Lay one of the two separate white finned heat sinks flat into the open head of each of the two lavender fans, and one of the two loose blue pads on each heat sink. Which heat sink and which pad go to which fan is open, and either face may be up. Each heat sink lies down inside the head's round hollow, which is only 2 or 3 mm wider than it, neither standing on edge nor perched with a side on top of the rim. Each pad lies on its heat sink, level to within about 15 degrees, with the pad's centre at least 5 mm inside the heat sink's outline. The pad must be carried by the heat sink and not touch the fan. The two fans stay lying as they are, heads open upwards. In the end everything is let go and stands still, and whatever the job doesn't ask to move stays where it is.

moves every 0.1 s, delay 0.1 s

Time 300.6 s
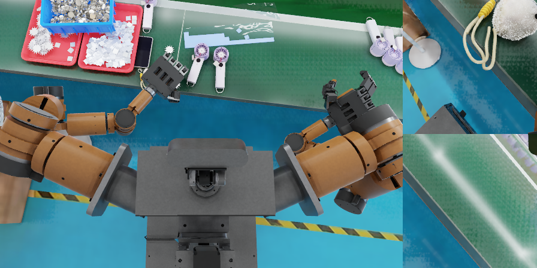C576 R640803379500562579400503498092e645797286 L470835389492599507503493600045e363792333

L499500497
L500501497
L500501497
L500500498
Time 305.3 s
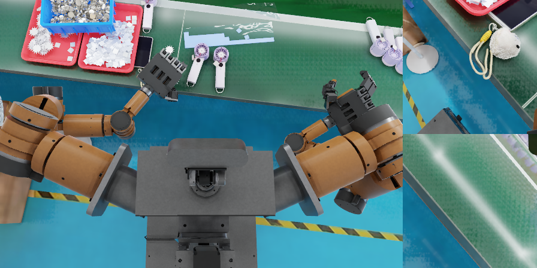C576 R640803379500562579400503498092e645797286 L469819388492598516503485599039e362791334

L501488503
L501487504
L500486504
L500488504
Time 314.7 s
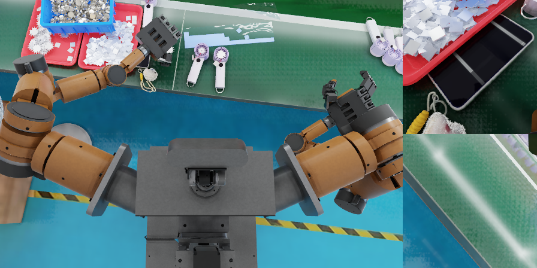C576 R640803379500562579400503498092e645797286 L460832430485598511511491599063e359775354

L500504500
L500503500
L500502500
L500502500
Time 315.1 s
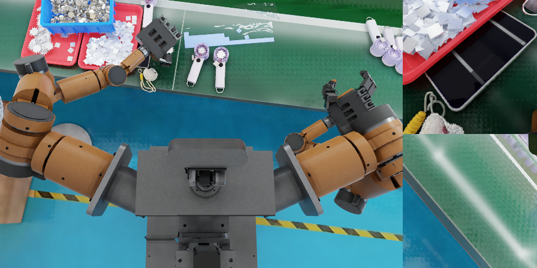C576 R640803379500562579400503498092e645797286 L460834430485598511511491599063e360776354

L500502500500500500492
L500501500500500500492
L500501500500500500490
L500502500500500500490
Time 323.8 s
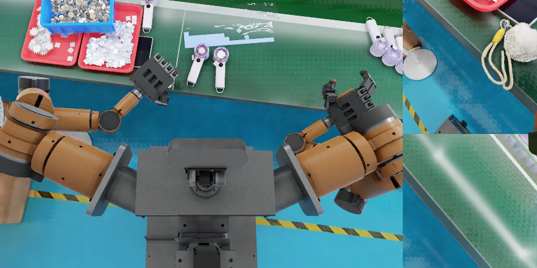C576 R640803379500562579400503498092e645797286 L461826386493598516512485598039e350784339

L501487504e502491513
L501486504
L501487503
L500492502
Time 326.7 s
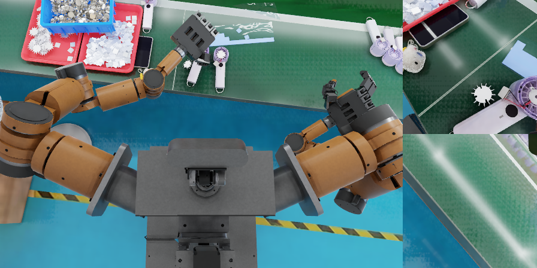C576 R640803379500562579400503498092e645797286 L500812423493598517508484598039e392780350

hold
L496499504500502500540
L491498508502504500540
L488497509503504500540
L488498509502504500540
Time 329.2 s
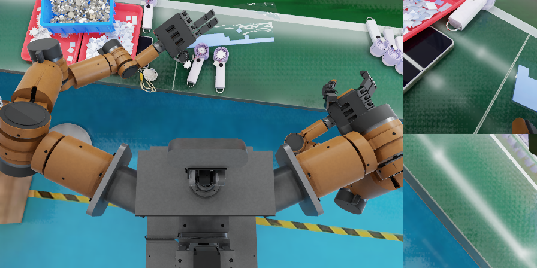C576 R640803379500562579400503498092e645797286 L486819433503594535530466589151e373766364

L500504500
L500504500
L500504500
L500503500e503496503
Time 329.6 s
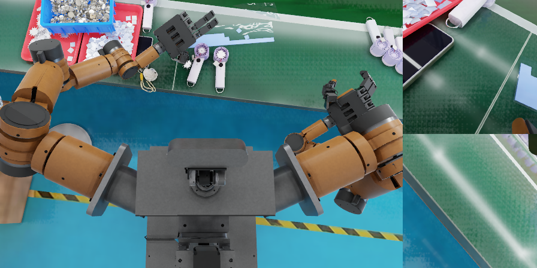C576 R640803379500562579400503498092e645797286 L486820433503594535530466589151e374766364

L500502500e503495503
L500502500
L500502500
L500502500
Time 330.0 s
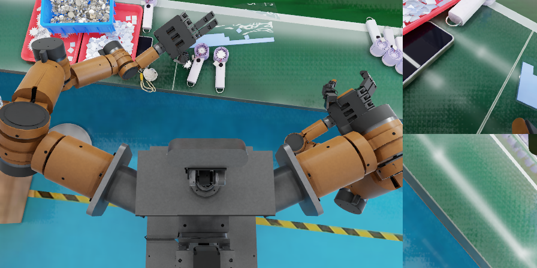C576 R640803379500562579400503498092e645797286 L486821433503594535530466589151e375765364

L500503500
L500503500
L500502500
L500502500
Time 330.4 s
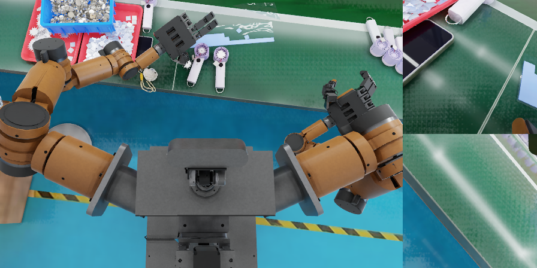C576 R640803379500562579400503498092e645797286 L486822433503594535530466589151e375766364

L500502499
L500502499
L500502500
L500502500e504496503
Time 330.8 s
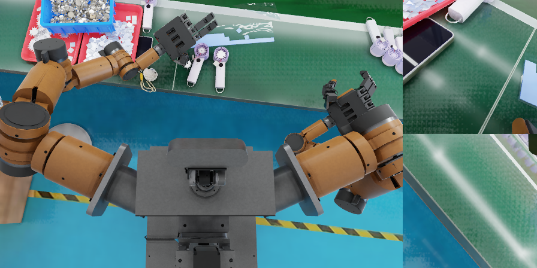C576 R640803379500562579400503498092e645797286 L486823433503594535530466589151e376765364

Le504495503
hold
hold
hold
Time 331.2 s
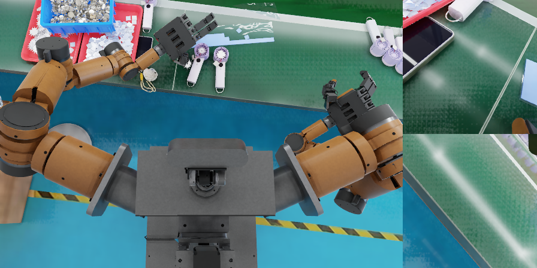C576 R640803379500562579400503498092e645797286 L486824433503594535530466589151e377765364

L501504500
L502507500
L503506498
L504505498
L505503497
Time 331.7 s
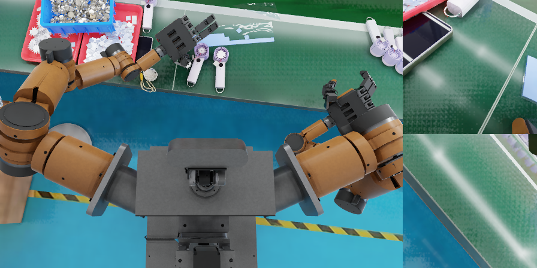C576 R640803379500562579400503498092e645797286 L487826432503594535530466589151e379766364

L505502496
L503501497
L502500497
L501501496
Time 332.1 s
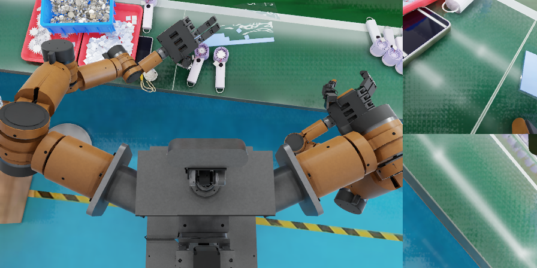C576 R640803379500562579400503498092e645797286 L488827431503594535530466589151e380766363

L500501496500501500500
L499500493500503500500e498493504
L499500491500504500500e497492505
L499500491500504500500
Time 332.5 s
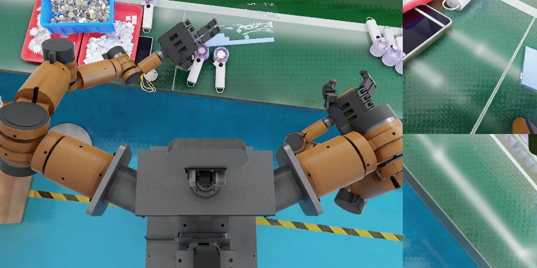C576 R640803379500562579400503498092e645797286 L488827428504594535533466588150e379765364

L499500491500504500500
L499500492500504501500
L499500493500503501500
L499500493500503500500
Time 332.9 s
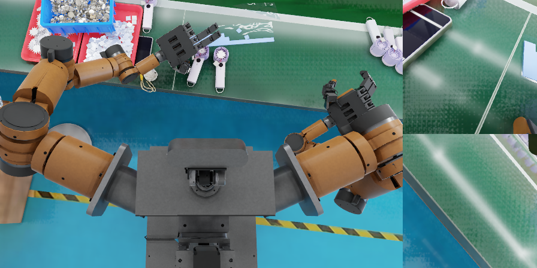C576 R640803379500562579400503498092e645797286 L488827424506594535538466586150e377763365

L499500493500503500500
L498500494500503500500
L498500494
L499500497500501500500
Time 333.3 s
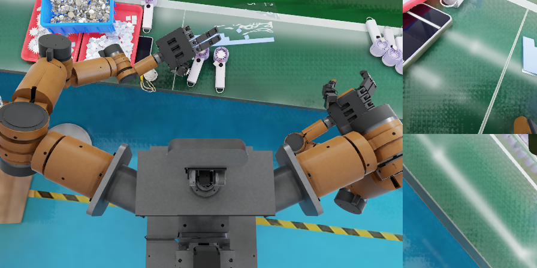C576 R640803379500562579400503498092e645797286 L488827422507594534542466584150e376762366

L499500497500502500500e503493504
L499500496e502492504
L500500496500502500500
L499500496
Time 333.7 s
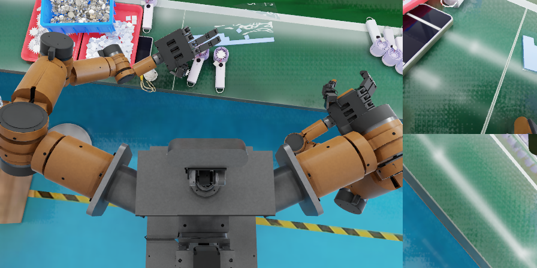C576 R640803379500562579400503498092e645797286 L487827420509594534544466583150e376760367

L499500497
L499501497500501500500
L499501497
L499500498500501500500
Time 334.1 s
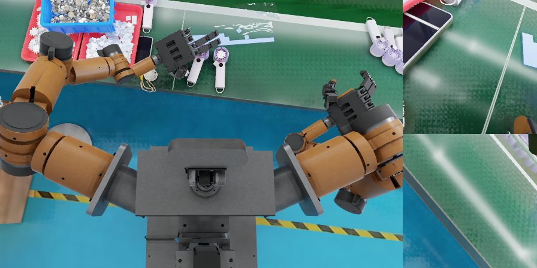C576 R640803379500562579400503498092e645797286 L487827419509594534545466582150e375760367

L499500498
L499500498500501501500
L499501498
L499500499
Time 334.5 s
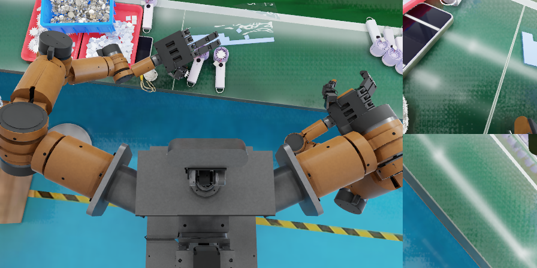C576 R640803379500562579400503498092e645797286 L487827418509594534546466582150e375759367

L499500498
L499501498e502496502
L499501498e503496502
L499500497
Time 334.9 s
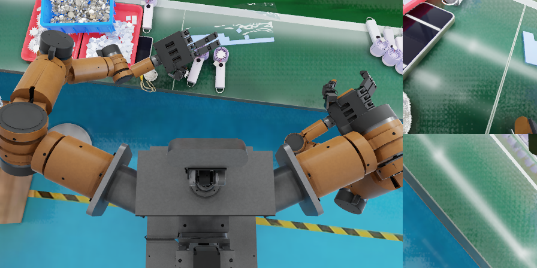C576 R640803379500562579400503498092e645797286 L486827417509594534546466582150e375758368

L499500497
hold
hold
hold
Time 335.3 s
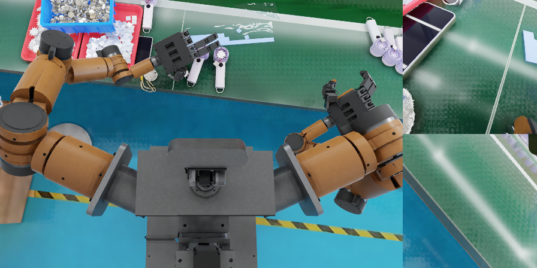C576 R640803379500562579400503498092e645797286 L486827416509594534546466582150e374758368

hold
L500497502
L501493503
L504495507500499500500
L507499510500497500500
L507499508
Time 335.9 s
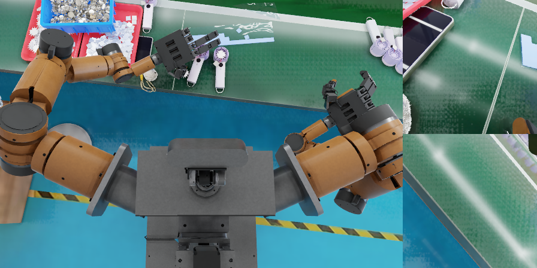C576 R640803379500562579400503498092e645797286 L488825419508594534545466583151e376757368

L504502504
L502506503
L501506501
L500504499
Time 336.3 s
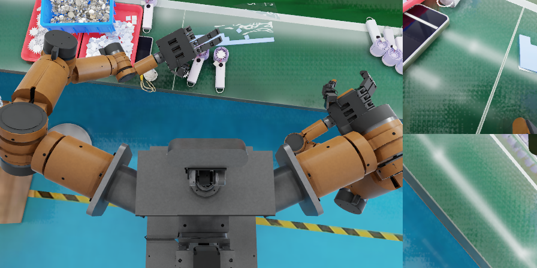C576 R640803379500562579400503498092e645797286 L489827421508594534544466583151e378758368

L498502497
L497501495
L497500493
L497500492
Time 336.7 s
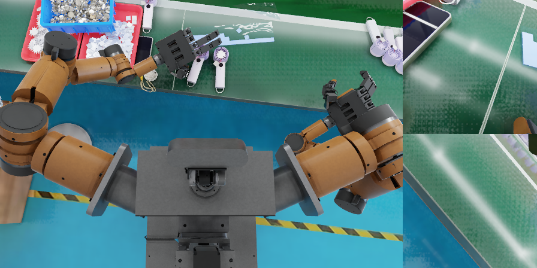C576 R640803379500562579400503498092e645797286 L488827418508594534544466583150e376759367

L495500491
L494500489500501499500
L494501488
L496501493
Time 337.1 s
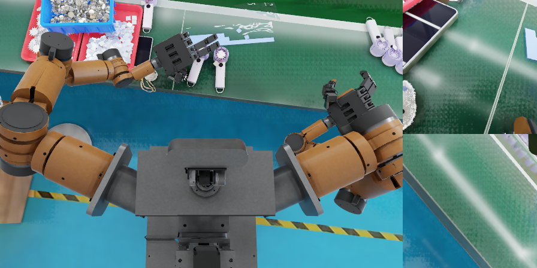C576 R640803379500562579400503498092e645797286 L486827414509594534545466583150e373760367

L496500493500501500500e497496502
L495500489e495496502
L494501487500501501500
L496501493
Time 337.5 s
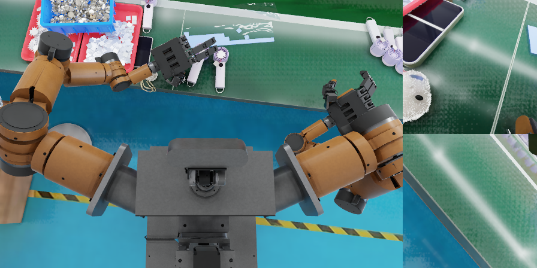C576 R640803379500562579400503498092e645797286 L484827410509594534546466582150e371759367

L496501493
L494500489
L493500488
L496501493
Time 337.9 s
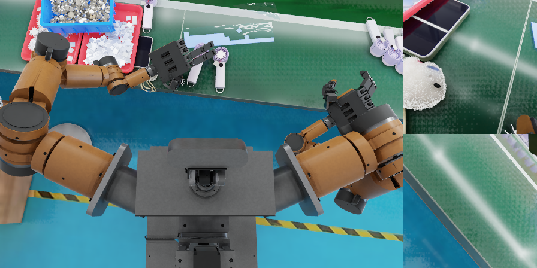C576 R640803379500562579400503498092e645797286 L481827406509594534546466582150e368759367

L496501494
L495500491
L496501493
L497501496
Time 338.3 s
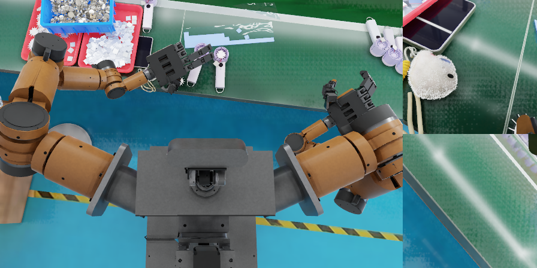C576 R640803379500562579400503498092e645797286 L480827403509594534546466582150e366760366

L499498499
L501495501
L501490501
L500488501
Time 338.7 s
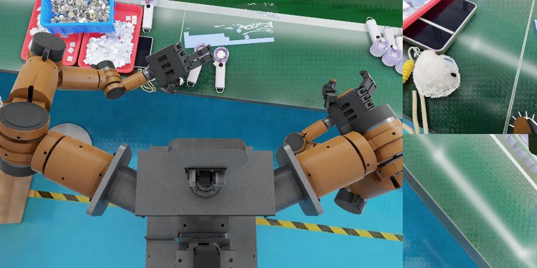C576 R640803379500562579400503498092e645797286 L480825403509594534546466582151e364759366

L497493495499498500470
L495498490498496501470
L494500487497496501500
L495500489498496500500
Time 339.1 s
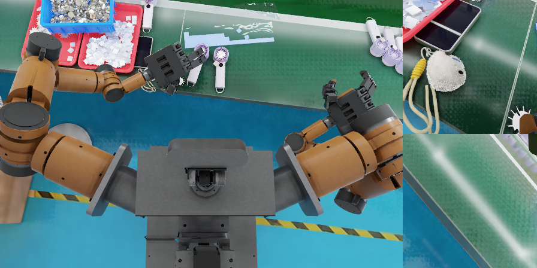C576 R640803379500562579400503498092e645797286 L478823399506594532543468585121e362760365

L494502490497493501470
L493503489495491502470
L493504488494491501500
L495503492497494500500
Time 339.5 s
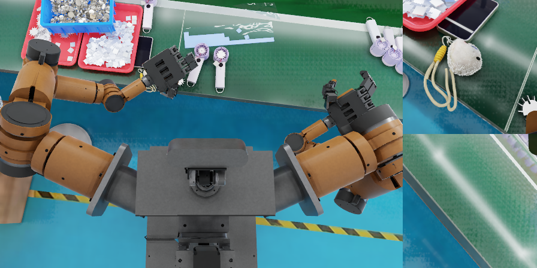C576 R640803379500562579400503498092e645797286 L475824396500596529534473590091e360765362

L496503492497495500472
L495504491496493501472
L495504490496494501500
L496503492497495500500
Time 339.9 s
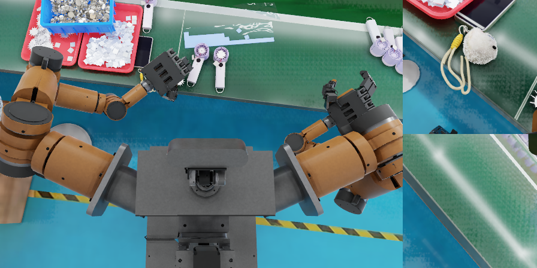C576 R640803379500562579400503498092e645797286 L473826392496597523524478595063e360771358

L496503493497494500500
L498502495498497500500
L499502496498498500500
L497503497498496501500
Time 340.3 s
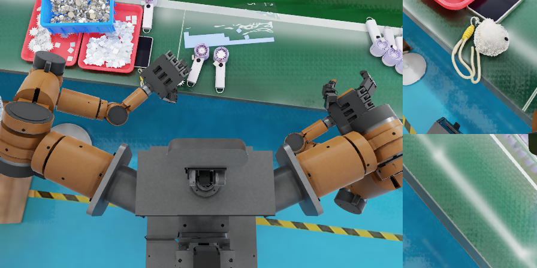C576 R640803379500562579400503498092e645797286 L471827390495598520518482597063e361774355

L497503495498495500500
L497503495498496500500
L498503496498497500500
L498502497499497500500
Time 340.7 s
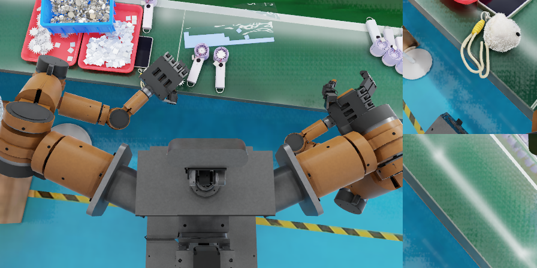C576 R640803379500562579400503498092e645797286 L470828388493598517512484598063e363777353

L498501497499497500500
L499501497498497500500
L499502497
L499501498
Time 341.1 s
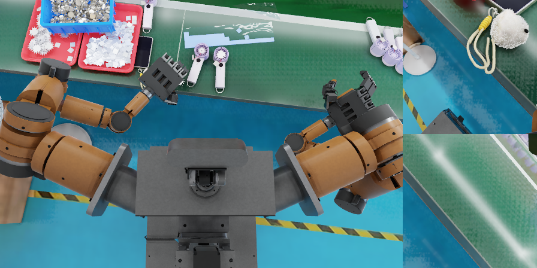C576 R640803379500562579400503498092e645797286 L469828387492599515509486599063e364778352

L499501499500499500500
L499502499499498500500
L500502499
L500501499
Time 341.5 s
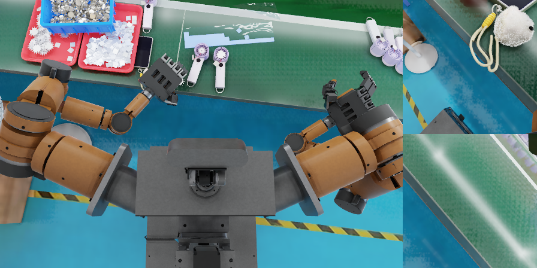C576 R640803379500562579400503498092e645797286 L469829386492599513507487599063e364779351

L499502499500499500500
L499502499500498500500
L499502499
L500502499499499500500
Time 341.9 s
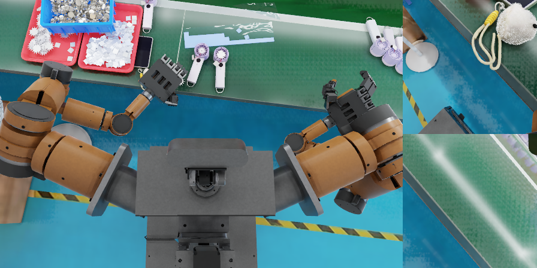C576 R640803379500562579400503498092e645797286 L469830386492599513505487599063e365780350

L499502499
L499501499499499500500
L499502499
hold
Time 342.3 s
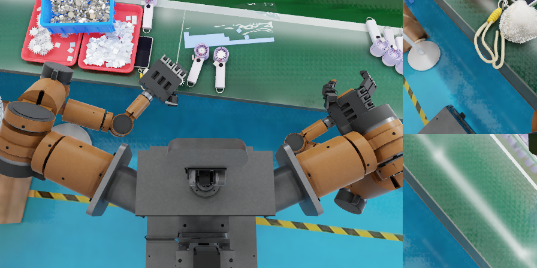C576 R640803379500562579400503498092e645797286 L468831385492599512504489599063e365781349

hold
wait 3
L502500503500498500500
L503500505
L504500505
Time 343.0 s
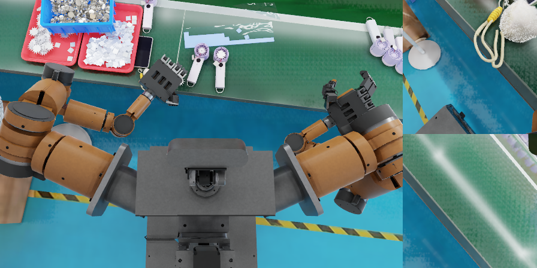C576 R640803379500562579400503498092e645797286 L469831386492599511502489599063e366781349

L503500505500499500500
L503500504
L503500504
L502499504500499500500
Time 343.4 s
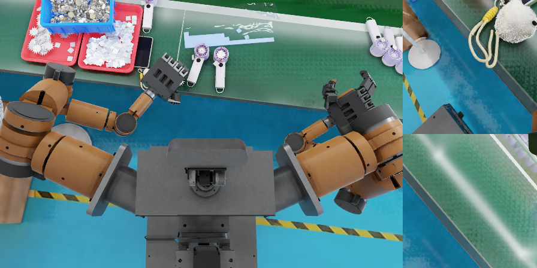C576 R640803379500562579400503498092e645797286 L470831388491599511501489599063e368781349

L502499504
L502500503
L502500503
L502500502500499500500
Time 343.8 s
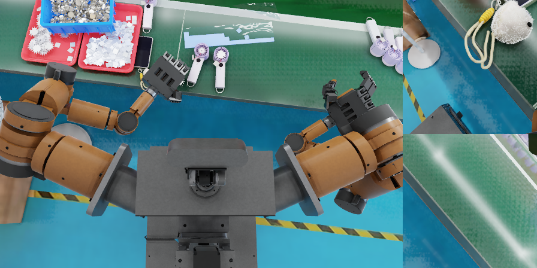C576 R640803379500562579400503498092e645797286 L471831390491599511500489599063e369781349

L502500502
L501500502
L501499502
L501500502
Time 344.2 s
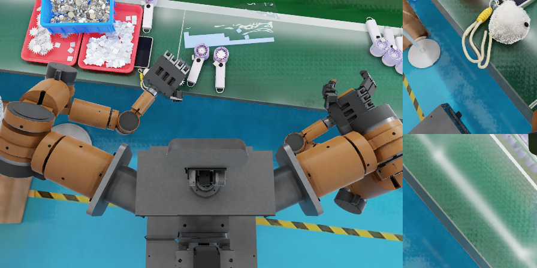C576 R640803379500562579400503498092e645797286 L471831390491599511499489599063e370781349

L501500502500499500500
L502500502
L502500502
L501500502
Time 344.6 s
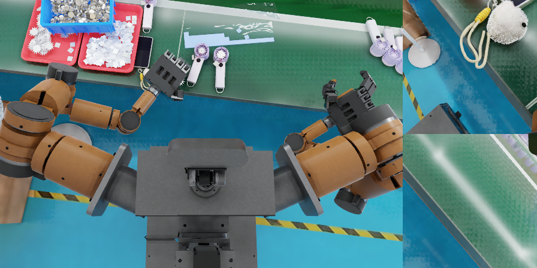C576 R640803379500562579400503498092e645797286 L472831391491599511499489599063e371782349

L501500502
L501499502
L501499502500499500500
hold
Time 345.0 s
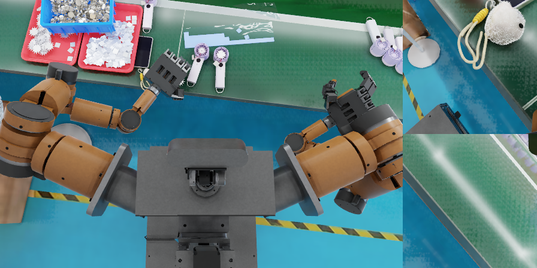C576 R640803379500562579400503498092e645797286 L472831392491599511498489599063e371781350

hold
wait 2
L500503500498500500500
L501506500495500500500
L501506501497500500500
